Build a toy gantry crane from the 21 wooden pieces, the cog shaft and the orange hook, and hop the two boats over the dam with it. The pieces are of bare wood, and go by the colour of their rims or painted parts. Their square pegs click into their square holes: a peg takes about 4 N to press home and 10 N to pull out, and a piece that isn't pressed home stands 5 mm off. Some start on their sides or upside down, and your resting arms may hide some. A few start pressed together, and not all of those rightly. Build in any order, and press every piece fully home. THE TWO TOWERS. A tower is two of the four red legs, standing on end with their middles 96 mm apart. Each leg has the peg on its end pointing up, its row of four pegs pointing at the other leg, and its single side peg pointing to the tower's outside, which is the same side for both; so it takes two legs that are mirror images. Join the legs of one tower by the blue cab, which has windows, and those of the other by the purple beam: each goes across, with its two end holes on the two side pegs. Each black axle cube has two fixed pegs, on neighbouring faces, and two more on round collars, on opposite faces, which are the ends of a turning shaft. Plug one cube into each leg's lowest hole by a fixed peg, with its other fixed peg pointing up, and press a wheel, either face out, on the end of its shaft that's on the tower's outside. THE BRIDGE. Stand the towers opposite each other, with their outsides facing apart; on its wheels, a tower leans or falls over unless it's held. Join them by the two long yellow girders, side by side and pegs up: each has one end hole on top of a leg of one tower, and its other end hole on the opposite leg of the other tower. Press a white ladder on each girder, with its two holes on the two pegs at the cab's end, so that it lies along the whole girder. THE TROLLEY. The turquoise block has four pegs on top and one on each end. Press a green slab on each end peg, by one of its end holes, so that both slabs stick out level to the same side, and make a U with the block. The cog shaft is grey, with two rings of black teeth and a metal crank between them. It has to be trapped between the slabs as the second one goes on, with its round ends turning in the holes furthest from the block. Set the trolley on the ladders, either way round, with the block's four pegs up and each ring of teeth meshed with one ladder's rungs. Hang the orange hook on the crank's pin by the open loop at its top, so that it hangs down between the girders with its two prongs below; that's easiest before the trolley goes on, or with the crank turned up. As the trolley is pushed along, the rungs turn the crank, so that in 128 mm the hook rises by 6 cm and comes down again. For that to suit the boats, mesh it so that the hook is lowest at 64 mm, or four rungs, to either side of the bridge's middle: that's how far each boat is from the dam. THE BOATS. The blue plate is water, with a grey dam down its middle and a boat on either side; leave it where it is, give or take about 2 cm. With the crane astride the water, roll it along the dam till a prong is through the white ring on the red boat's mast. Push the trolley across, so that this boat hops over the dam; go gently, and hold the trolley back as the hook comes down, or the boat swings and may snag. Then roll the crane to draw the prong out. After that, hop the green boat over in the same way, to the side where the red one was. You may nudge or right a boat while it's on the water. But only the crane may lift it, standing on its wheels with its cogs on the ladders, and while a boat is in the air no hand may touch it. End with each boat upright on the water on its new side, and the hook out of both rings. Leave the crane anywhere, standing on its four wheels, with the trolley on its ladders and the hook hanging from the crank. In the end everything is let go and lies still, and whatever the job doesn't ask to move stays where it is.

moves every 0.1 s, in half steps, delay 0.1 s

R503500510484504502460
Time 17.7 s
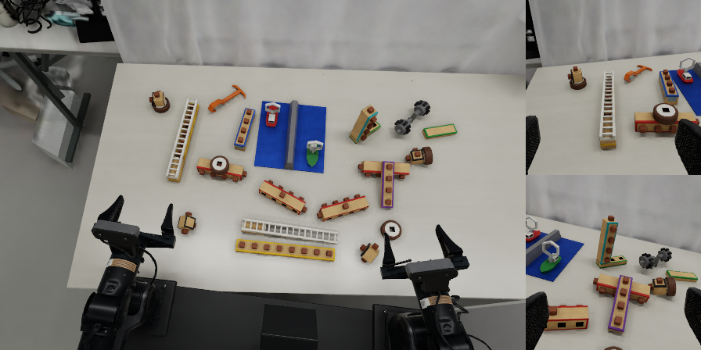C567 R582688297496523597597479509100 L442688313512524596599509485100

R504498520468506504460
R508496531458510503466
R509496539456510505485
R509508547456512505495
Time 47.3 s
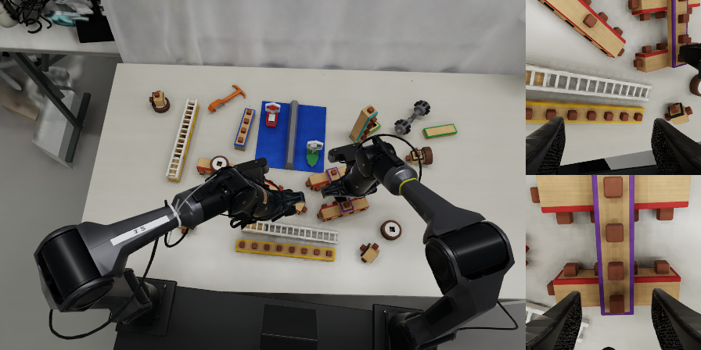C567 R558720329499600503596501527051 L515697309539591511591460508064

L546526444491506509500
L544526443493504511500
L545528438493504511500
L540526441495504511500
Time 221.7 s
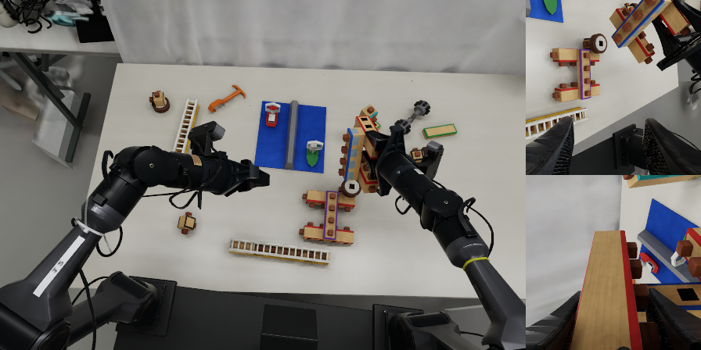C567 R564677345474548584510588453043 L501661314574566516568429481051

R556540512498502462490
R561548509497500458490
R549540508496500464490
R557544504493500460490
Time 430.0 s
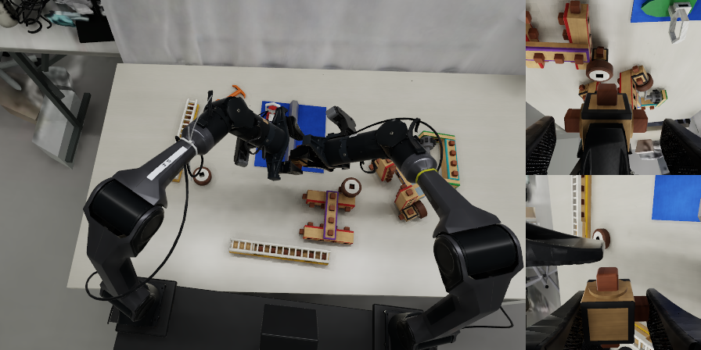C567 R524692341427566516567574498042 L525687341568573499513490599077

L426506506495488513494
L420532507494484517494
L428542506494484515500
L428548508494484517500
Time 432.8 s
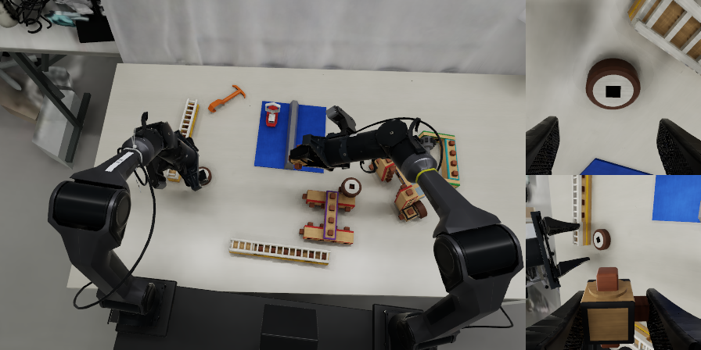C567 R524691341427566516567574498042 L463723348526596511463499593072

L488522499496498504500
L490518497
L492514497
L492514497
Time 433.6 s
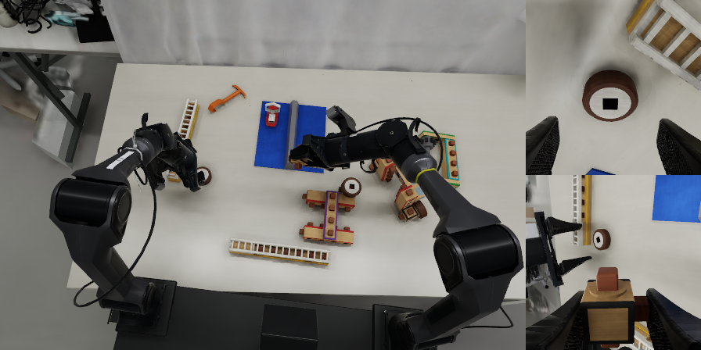C567 R524691341427566516567574498042 L461726348525596510462500593072

hold
hold
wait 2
L504520504
L508534503
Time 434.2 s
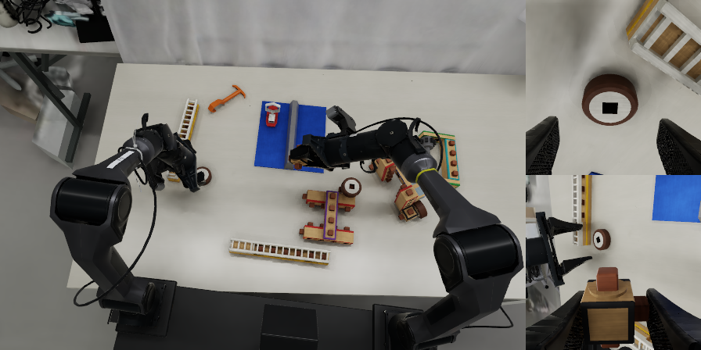C567 R524691341427566516567574498042 L461727348524597510462500592072

L511540505
L510526503
L514520502
L516518502
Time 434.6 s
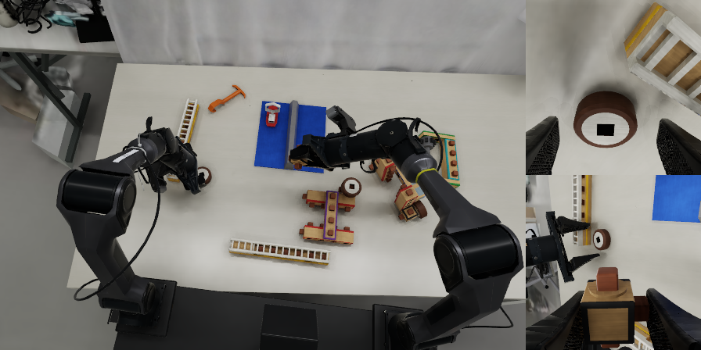C567 R524691341427566516567574498042 L460732349523597510461500592072

L516518502
L516516502500500498500
L514510500
L514510500
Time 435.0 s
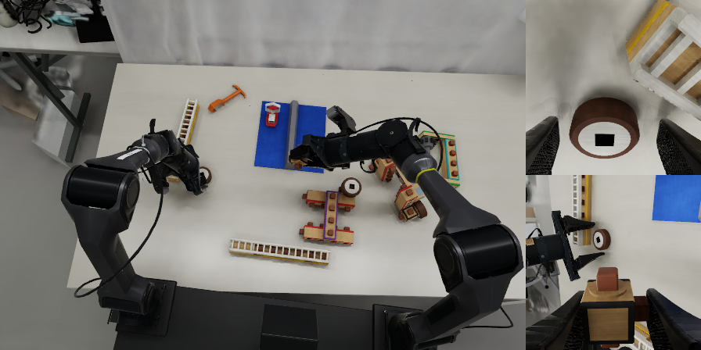C567 R524691341427566516567574498042 L461736349523597510461500592072

L516512500
L514510500
L514508498
L512504499
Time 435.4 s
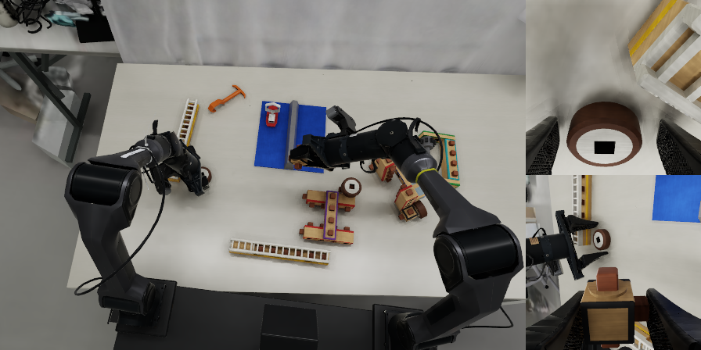C567 R524691341427566516567574498042 L462737349523597510460500592072

L512502499
L512500499
L512500499500502498460
L512500499500502498460
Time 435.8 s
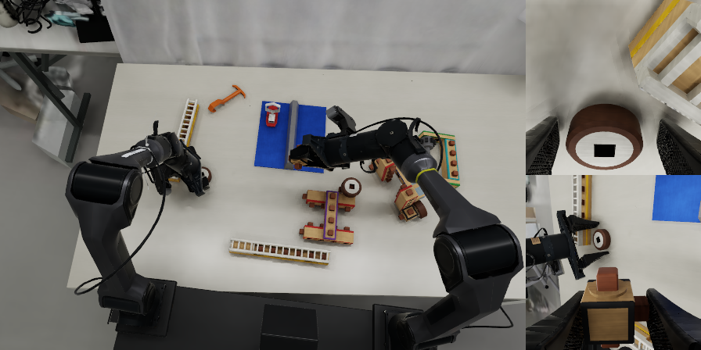C567 R524691342427566516567574498042 L462738349523597510460500592057

L512498499500502498460
L510498499500502498460
L508498499500500498460
L502500500500500498460
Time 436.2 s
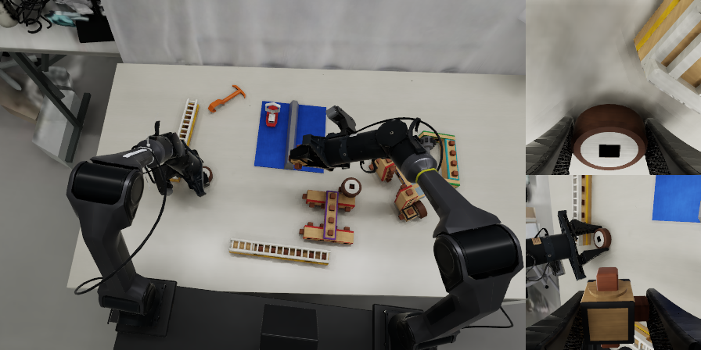C567 R524691342427566516567574498042 L463738349524597510461500592051

hold
hold
hold
hold
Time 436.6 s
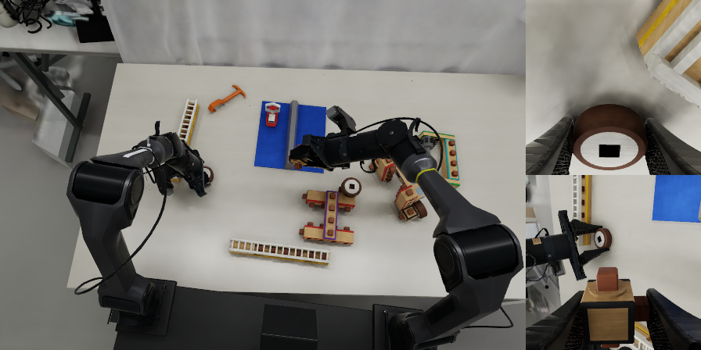C567 R524691342427566516567574498042 L464738349524597510461500592051

R490502481486506500490 L500474500502502500490
R480504464472514499490 L502450496
R474508453464518500490 L509426489508512501490
R474512449462518500490 L514412480514520502490
R481514456468514500490 L516422480515522504490
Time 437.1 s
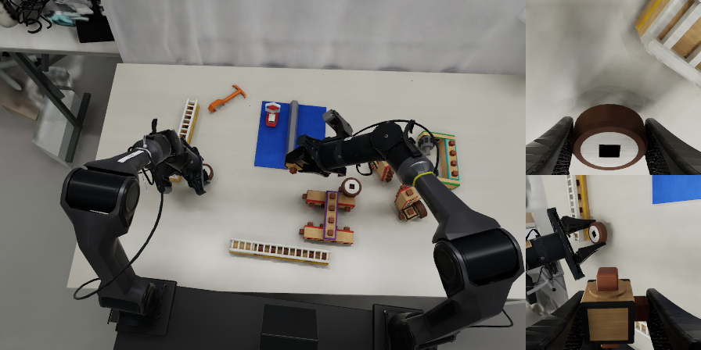C567 R520691336428568512566573481042 L465729348525596513465497594051

R481512458470514499490 L517426470515524504490
R481512458470514497490 L518426464517528504490
R483512458470514497490 L518428464517528504490
R481512456468514498490 L520426463519530504490
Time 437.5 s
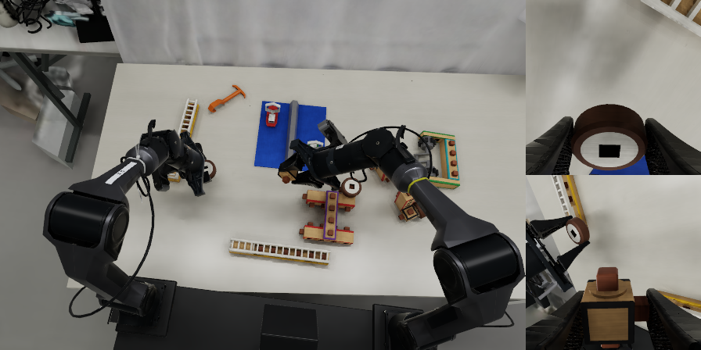C567 R517692330429570507564568465042 L468717344527595519477488596051

R481512456468514500490 L520424463519530506490
R483512456470514499490 L518428464519530506490
R483512454468514500490 L518426464519530506490
R480510452466514500490 L518424464519530506490
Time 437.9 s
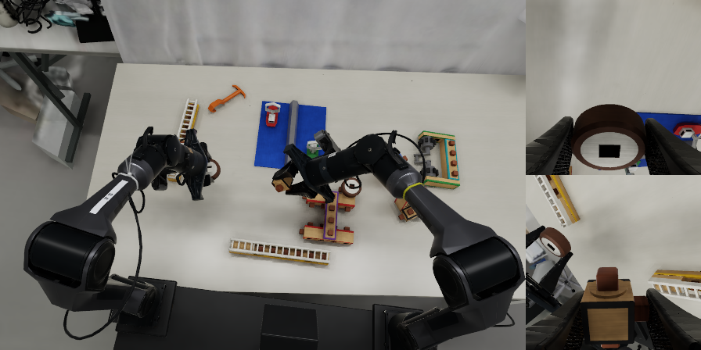C567 R514692324429571502561562450042 L472705339529593524492477597051

R481510456468514500490 L518428466519528504490
R481510454468514500490 L518424468521530504490
R478510450466514500490 L521418469523530505490
R478508452468512500490 L519420474523528505490
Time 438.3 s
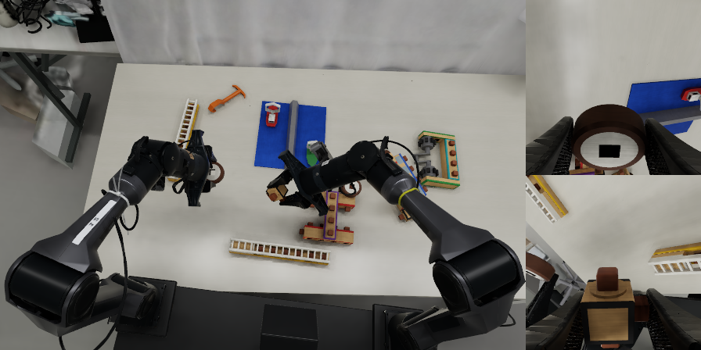C567 R511693319430571498557554438042 L475696334531591527505470595051

R478508452466514500490 L519418470523530505490
R478508450464516500490 L518418468523532503490
R480506452466514500490 L517426470523528503490
R488506465476508501490 L518436468525532505490
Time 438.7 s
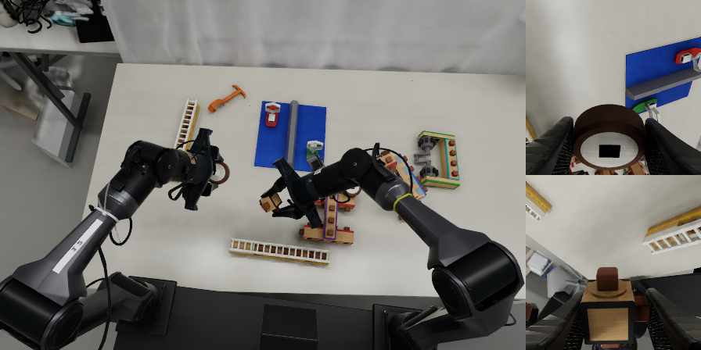C567 R507694312430571492550541424042 L480682328536588532523459588051

R496504478486504502490 L522446463529534505490
R498504486492500501490 L527466459531540505490
R501504488494500501490 L529484456533540504490
R501504488494500501490 L529500458533540504490
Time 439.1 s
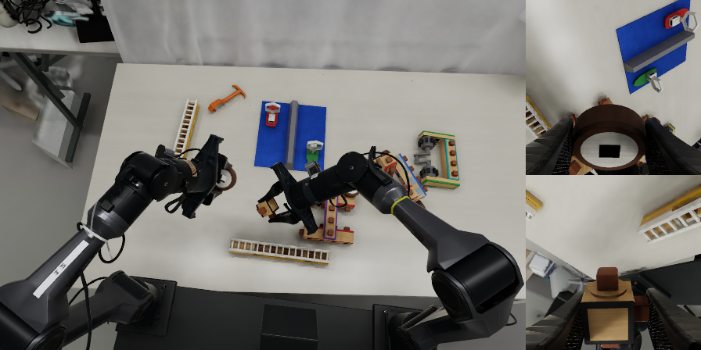C567 R506694311429570491549539422042 L485677321541584535541449576051

R501504488494500501490 L530504462534540502490
R501504490 L532502464536540502490
R499502494 L532502464536540502490
L532500464536540502490
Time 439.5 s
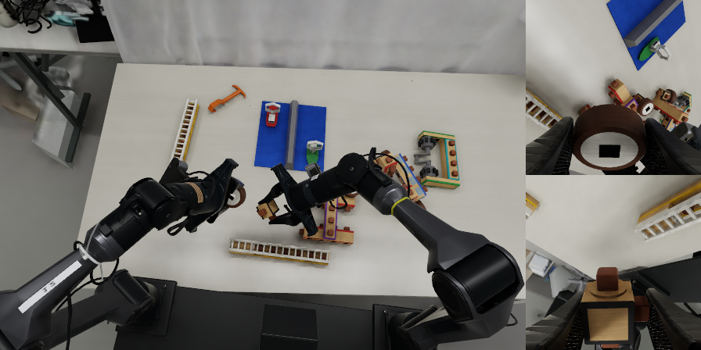C567 R506694310429570489549537421042 L490680313548580537557440556051

L534500464536540500490
L532498466534540500490
L529498471532536498490
L526494477528530499490
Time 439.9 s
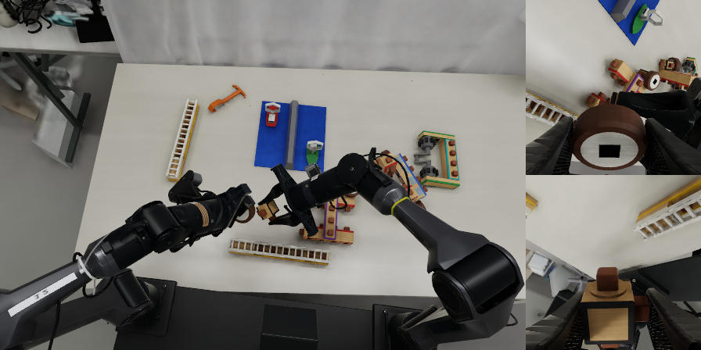C567 R506694309429570489549537421042 L494683307554575538567434536051

L523496487522522498490
L522496496518516498490
L518498500516512496490
L518500502514512498490
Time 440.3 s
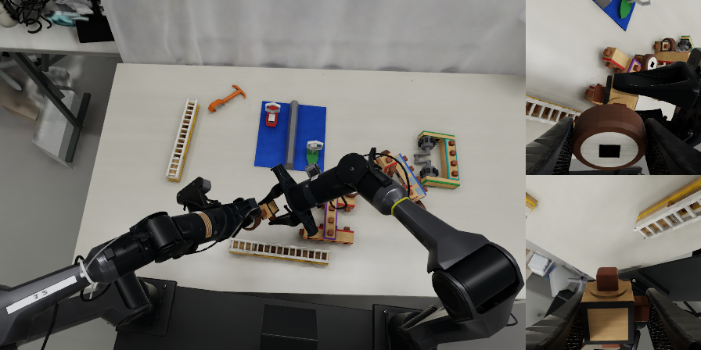C567 R506694309429570489549537421042 L497684304559572537570432522051

L518504502512512499490
L518504502512512499490
L518504502512510499490
L514500500508506499490
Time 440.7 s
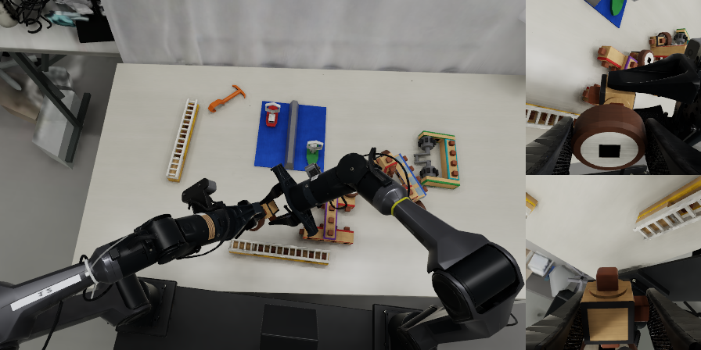C567 R506694309429570489549537421042 L499685304560570538571431514051

L510496501506504497490
L506496503
L504494504
L504494504
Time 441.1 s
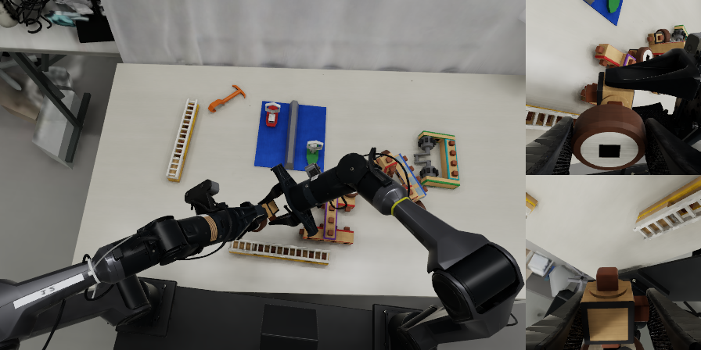C567 R506694309429570489549537421042 L500686304561569538571431512051

L504494504
L502496504
L502498502
hold
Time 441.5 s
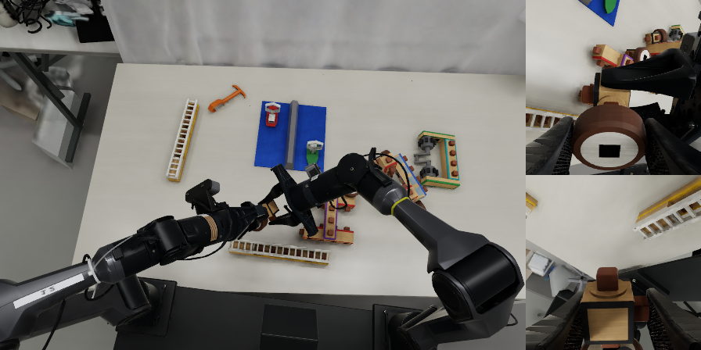C567 R506694309429570489549537421042 L501685304562568538570430511051

hold
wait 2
L500500500500498502490
L500502504
L503504506
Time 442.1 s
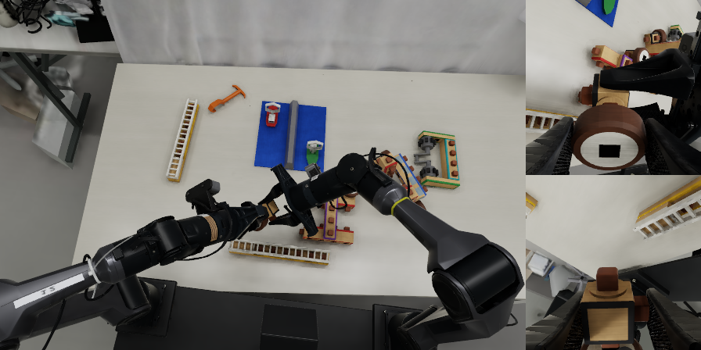C567 R506694309429570489549537421042 L501685305562568539571430511051

L505504506
L505502506
L505500506
L502498504
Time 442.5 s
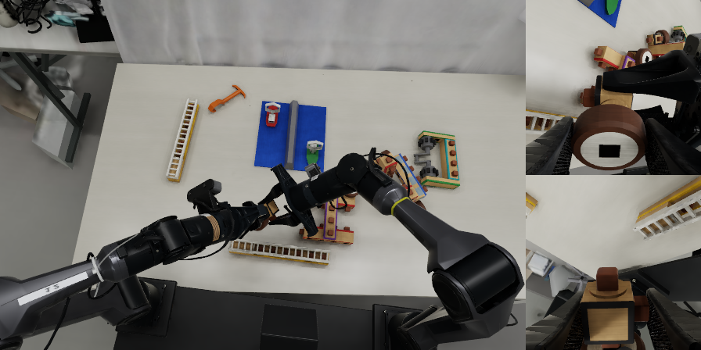C567 R506694309429570489549537421042 L501686305561569539571431511051

hold
hold
hold
L502498504500498498490
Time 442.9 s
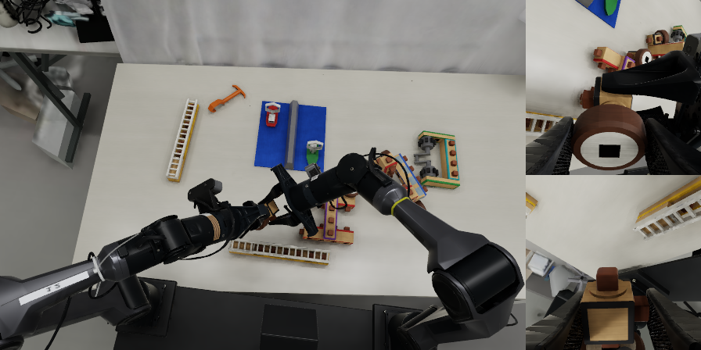C567 R506694309429570489549537421042 L502686305561569539572431510051

L504496504500496496490
L505498506
L504500504
L504502504
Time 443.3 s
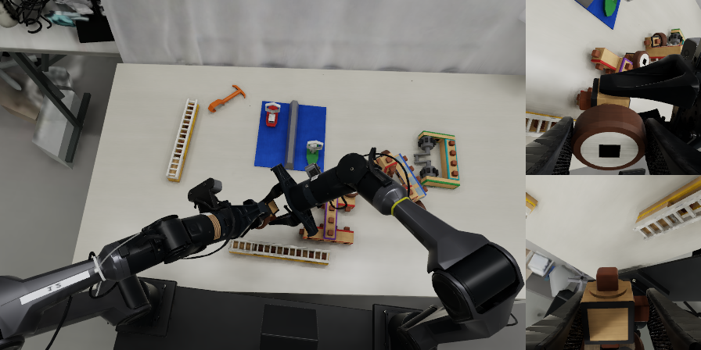C567 R506694309429570489549537421042 L502686306562568539570429513051

L502504504
L502504504
L502504504
L503506506
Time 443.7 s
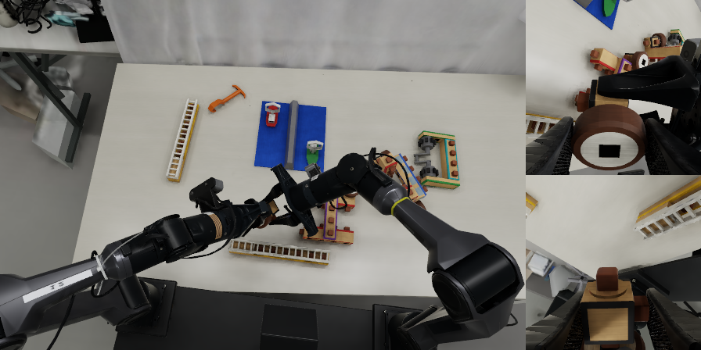C567 R506694309429570489549537421042 L503687306562568539570429513051

L505508507
L503506506
L502506504
R500498496 L500504502
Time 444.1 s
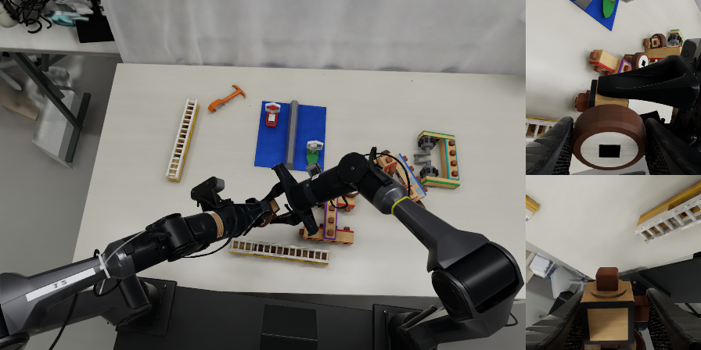C567 R506695310429570490548537420042 L503687307562568540570429512051

R500498496 L500504502
R498498496 L500504502
R498498496 L500504502
R500498496
R500498496
R498498496
R498498496
R498498496
R498498496
R498498496
R498498496 L496496496
R498498496 L493494493
R498498496 L489492489
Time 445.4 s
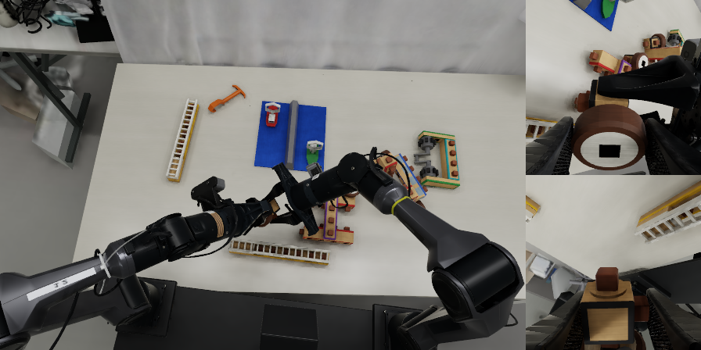C567 R506695310429570490548537420042 L503687307562568540570429512051

R500498496 L486490485
L488490487
L491490491
R507504509 L493490493
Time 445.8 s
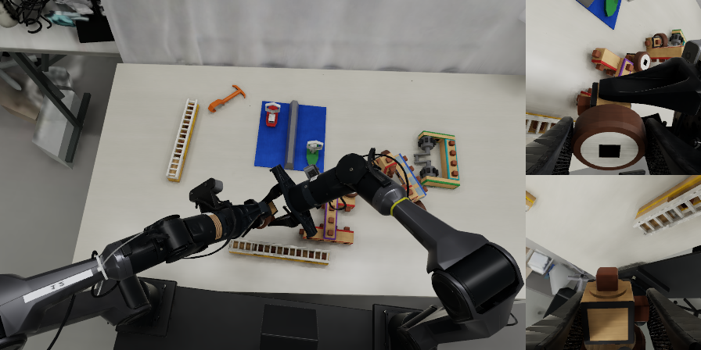C567 R505694309428569488549537421042 L502687306562568539570429513051

R507506509 L495492494
R507504509 L496494496
R507504507 L496494498
R505504506 L498496498
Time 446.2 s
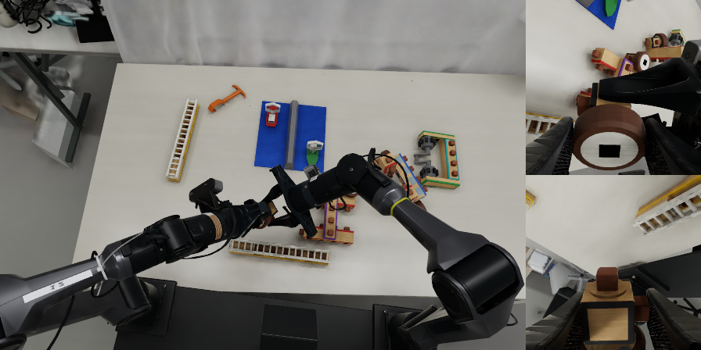C567 R505694309428569488549537421042 L502687306562568539570429513051

R505504506 L498498500
R505504506 L500498502
R503504506 L500498502
R502502504 L500500502
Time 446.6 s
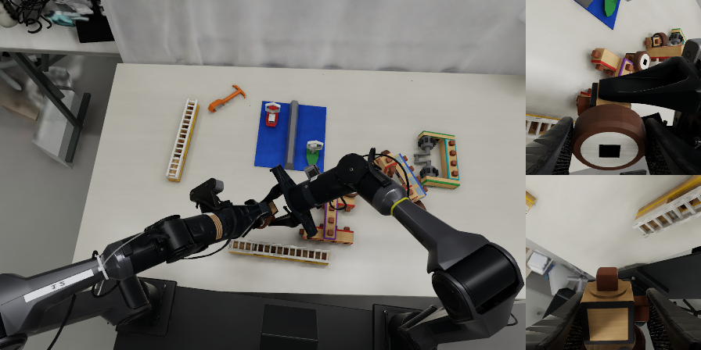C567 R505694309429569488549537421042 L503687306562568539570430512051

L500500504
L503502506
hold
hold
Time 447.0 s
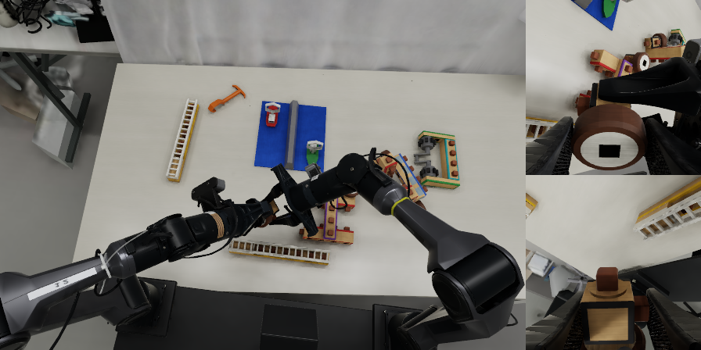C567 R506694310429570490549537421042 L504688307562568540570429511051

R498498496
R496498496
R498500496
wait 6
L500502502502502500490
L503506506504502502490
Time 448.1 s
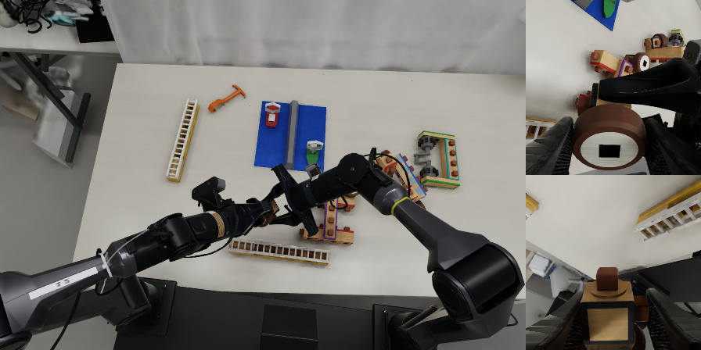C567 R506694310429570490548537421042 L504688307562568540570430511051

R495494494500498500490 L503510506
R493490491500496502490 L503512506
R491488489 L501514506500500502490
R488484487500494502490 L501516506
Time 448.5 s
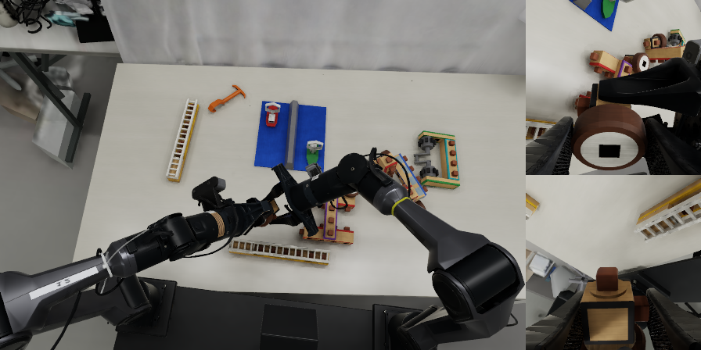C567 R506694310429570490548537421042 L504688307562568540570429511051

R484480484500492504490 L499518506500500504490
R482476480500492504490 L499518506
R484478480500492504490 L498518504
R486480481500492504490 L498516504
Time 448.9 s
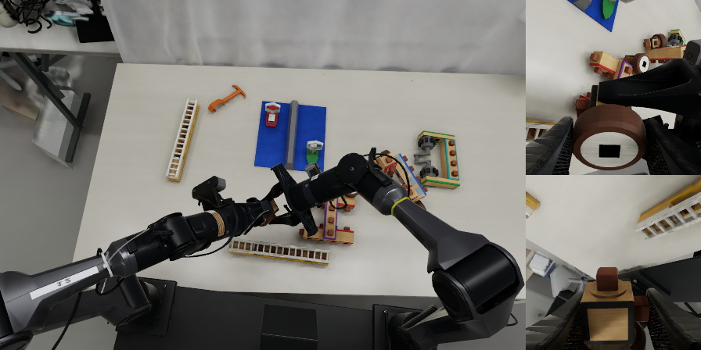C567 R505694310429570489549538421042 L504688308562568540570429511051

R488480483500494504490 L500514504
R488480483500494504490 L500512504
R488480483500494504490 L498512504
R488480483500494504490 L498510504
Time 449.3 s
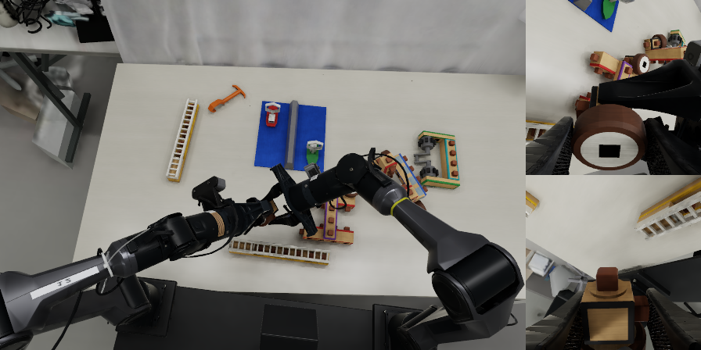C567 R505694310429570490549538421042 L504688308562567540570429511051

R488482483500494504490 L498510502
R488482483500494504490 L498508502
R488482485498494504490 L498508502
R490484485498494504490 L498508502
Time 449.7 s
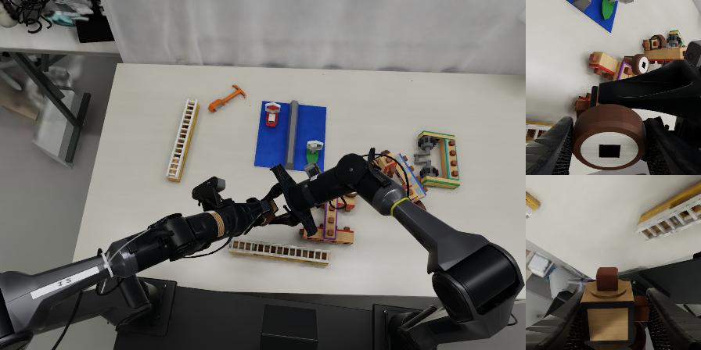C567 R505694310430570490549538422042 L504688308563567540569429511051

R490484485498494504490 L498508502
R488484483498494504490 L498508502
R488484483496494504490 L498508502
R490484485496496504490 L498508502
R490484485498494504490 L498508502
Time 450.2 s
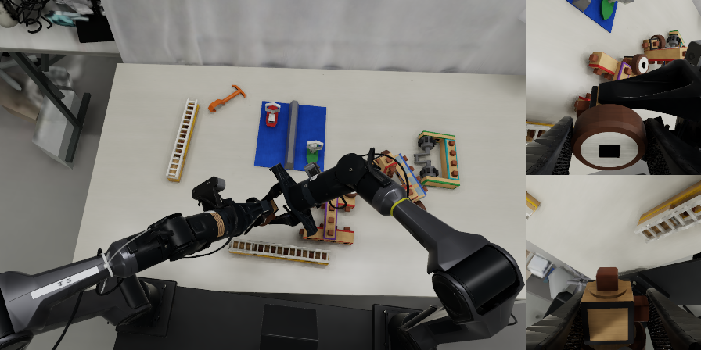C567 R505694310430571490549538422042 L504688308563567540569429511051

R490484485498494504490 L498508502
R490486485498494504490 L498508502
R490484485499496506490 L498508502
R490484485499494506490 L498508502
R493490489498496504490 L498504500
R495494493498498502490 L498502500
R498498496 L500500500500500500490
R500502500498500500490 L500496500
R502504502500500498490 L500494500500498498490
